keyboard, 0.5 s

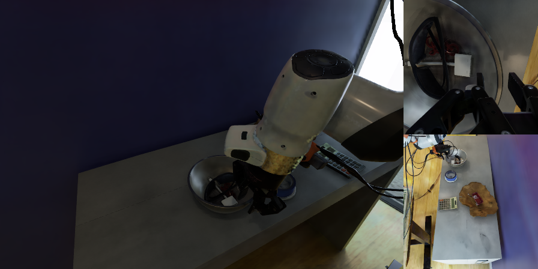R 103 388 310, -12 97 19, 52 23 -82, 36. Camera 458, -1 53 85, 100 1 0

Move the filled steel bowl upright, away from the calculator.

> d5 r70 s8 x1
